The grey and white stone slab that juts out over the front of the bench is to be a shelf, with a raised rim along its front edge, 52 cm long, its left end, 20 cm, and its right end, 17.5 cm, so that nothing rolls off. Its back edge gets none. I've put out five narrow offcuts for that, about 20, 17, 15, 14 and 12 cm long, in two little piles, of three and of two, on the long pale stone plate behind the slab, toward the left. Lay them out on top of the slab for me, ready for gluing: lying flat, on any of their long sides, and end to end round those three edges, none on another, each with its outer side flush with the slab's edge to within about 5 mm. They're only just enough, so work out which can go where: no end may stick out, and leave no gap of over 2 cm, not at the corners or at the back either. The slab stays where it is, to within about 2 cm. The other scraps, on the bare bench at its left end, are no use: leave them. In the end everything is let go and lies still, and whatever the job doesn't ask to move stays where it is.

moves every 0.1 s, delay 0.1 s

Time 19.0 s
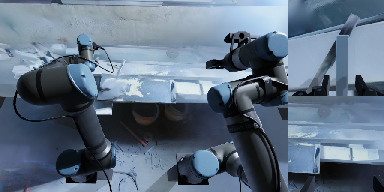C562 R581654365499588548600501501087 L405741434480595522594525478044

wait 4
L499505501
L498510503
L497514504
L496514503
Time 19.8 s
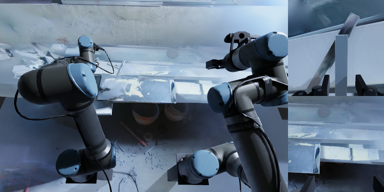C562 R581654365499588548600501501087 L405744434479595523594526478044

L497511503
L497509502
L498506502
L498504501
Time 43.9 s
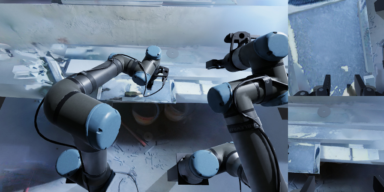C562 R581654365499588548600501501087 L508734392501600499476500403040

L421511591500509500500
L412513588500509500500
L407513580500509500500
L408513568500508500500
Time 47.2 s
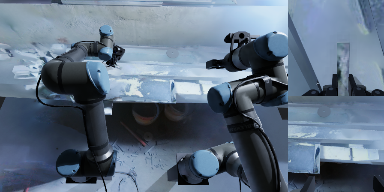C562 R581654365499588548600501501087 L447748443500600499457500410019

L499451477501484500490
L499466479500486500490
L500485491500494500490
hold
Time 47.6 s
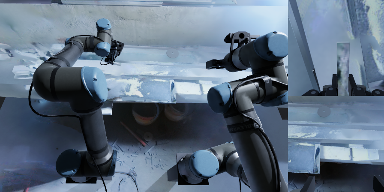C562 R581654365499588548600501501087 L447734437500600500470500405019

hold
hold
hold
L500499496
L499500484500498500490
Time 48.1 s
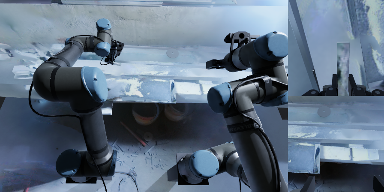C562 R581654365499588548600501501087 L447734437500600500470500405019

L498501467500496500490
L497504449500493500490
L496506436500492500490
L495509426500491500490
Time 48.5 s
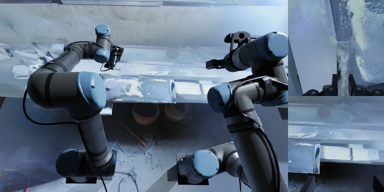C562 R581654365499588548600501501087 L447735423501600500476500403019

L495511421500491500490
L495514418500490500490
L496515422500491500490
L497515432500492500490
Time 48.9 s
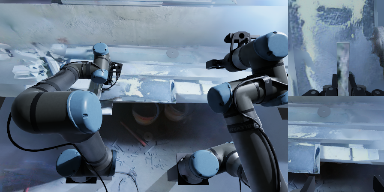C562 R581654365499588548600501501087 L446740395501600500487500401019

L498513447500494500490
L498509466500496500490
L499504485
L499501497
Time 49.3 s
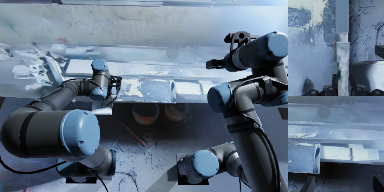C562 R581654365499588548600501501087 L446744377501600499494499400019

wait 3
L499503500
L499506500
L500512500
L500515500
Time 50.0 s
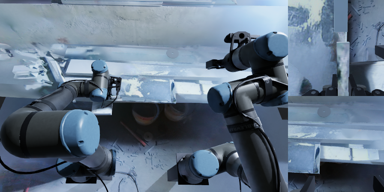C562 R581654365499588548600501501087 L446745376501600500494500400019

L500512499
L500509499
L500507500
L500507500
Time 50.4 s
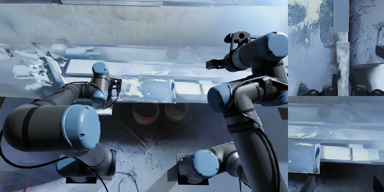C562 R581654365499588548600501501087 L446749376501600500494500400019

L500505499
L500503499
L500503500
L500501500500500501516
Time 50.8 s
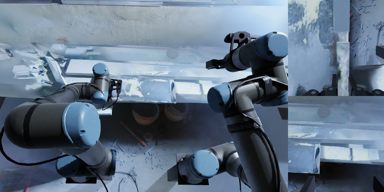C562 R581654365499588548600501501087 L446751376501600500494500400019

L500500500500500501516
L500500499500500500516
L500500500500500500507
L500496500
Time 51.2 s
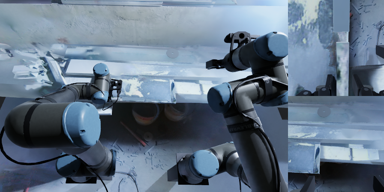C562 R581654365499588548600501501087 L446751376500600500494500400034

L500491500
L500479500
L500471501
L488458501500500500540
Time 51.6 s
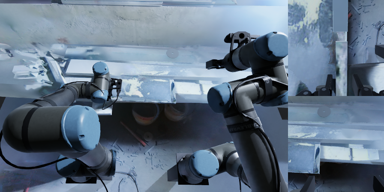C562 R581654365499588548600501501087 L446747376500600499494499400034

L476453501500500500540
L479466501500500500540
L492486501500500500539
L501500500500500500527
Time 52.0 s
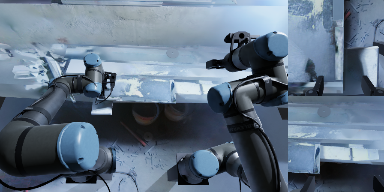C562 R581654365499588548600501501087 L440733376500600499494499400068

L500500500500500500514
hold
hold
hold
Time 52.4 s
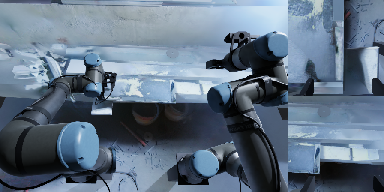C562 R581654365499588548600501501087 L440733376500600499494499400088

L496493502
L486476508
L472451515
L460429516
L453414509
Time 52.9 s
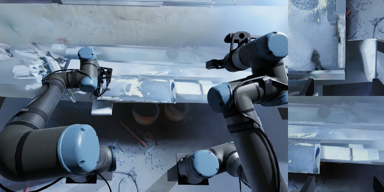C562 R581654365499588548600501501087 L433723379500600499494499400088

L453409499
L458414491
L467429486
L479453488
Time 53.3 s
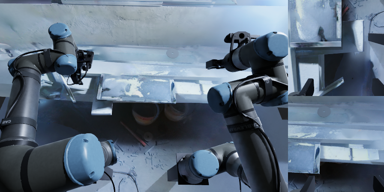C562 R581654365499588548600501501087 L417691378500600499494499400088

L491478494
L498494499
hold
hold
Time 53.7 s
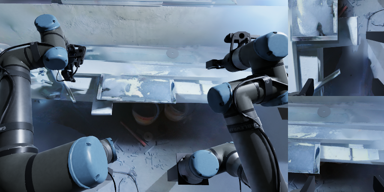C562 R581654365499588548600501501087 L414683375500600499494499400088

hold
hold
hold
hold
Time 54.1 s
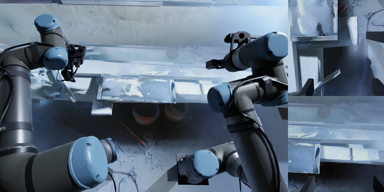C562 R581654365499588548600501501087 L414683375500600499494499400088

hold
hold
hold
hold
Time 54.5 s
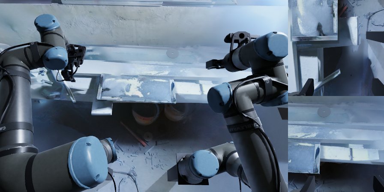C562 R581654365499588548600501501087 L414683375500600499494499400088

hold
hold
hold
hold
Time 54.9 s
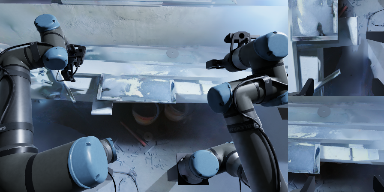C562 R581654365499588548600501501087 L414683375500600499494499400088

done
